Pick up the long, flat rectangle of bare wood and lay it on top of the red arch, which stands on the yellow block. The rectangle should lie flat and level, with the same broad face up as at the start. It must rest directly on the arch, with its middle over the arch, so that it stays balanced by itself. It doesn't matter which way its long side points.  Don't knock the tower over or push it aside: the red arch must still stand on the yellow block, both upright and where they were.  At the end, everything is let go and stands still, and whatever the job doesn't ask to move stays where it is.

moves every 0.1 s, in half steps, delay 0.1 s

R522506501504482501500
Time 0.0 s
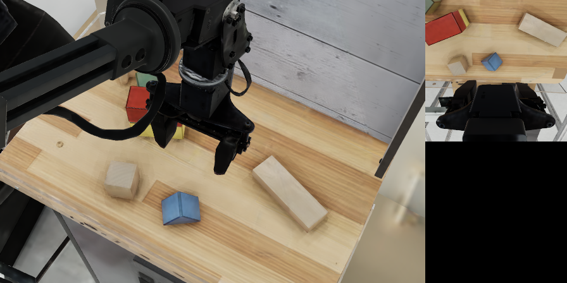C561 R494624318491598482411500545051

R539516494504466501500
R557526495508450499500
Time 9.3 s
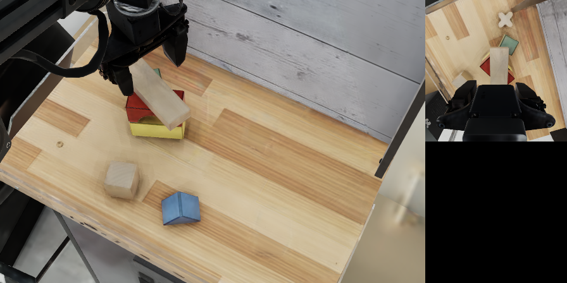C561 R483625341501600499423500437050

hold
hold
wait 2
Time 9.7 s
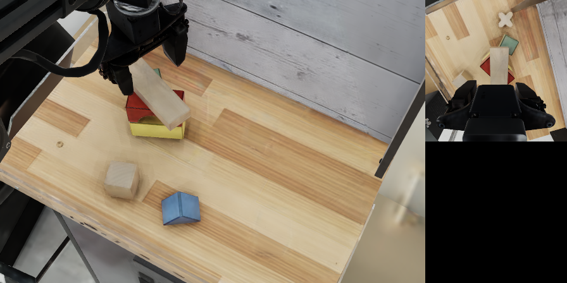C561 R483625341501600499423500437050

hold
hold
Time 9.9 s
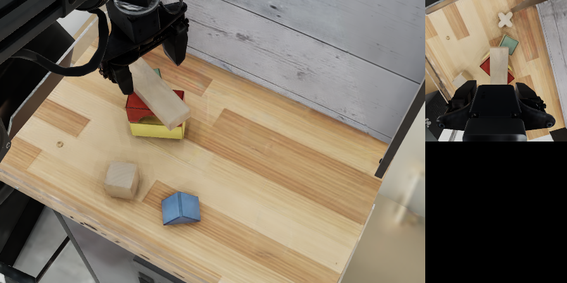C561 R483625341501600499423500437050

hold
hold
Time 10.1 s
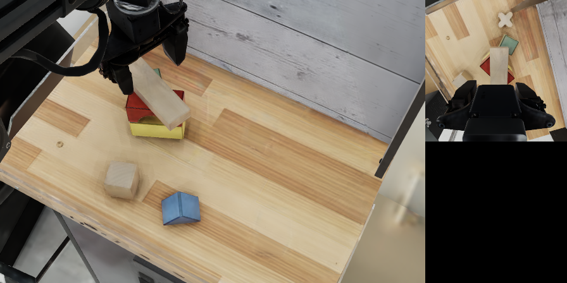C561 R483625341501600499423500437050

hold
hold
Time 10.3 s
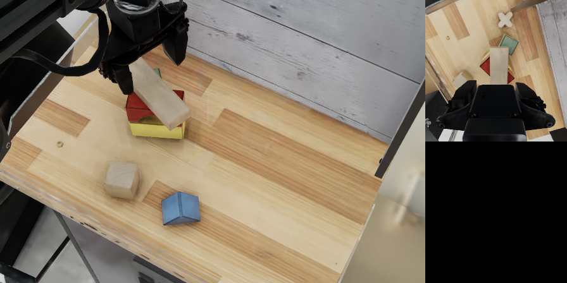C561 R483624341501600499423500437050

hold
hold
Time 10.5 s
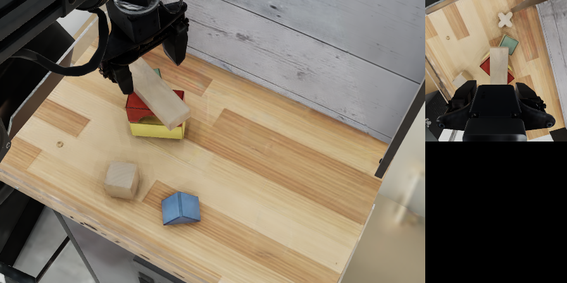C561 R483624341501600499423500437050

done
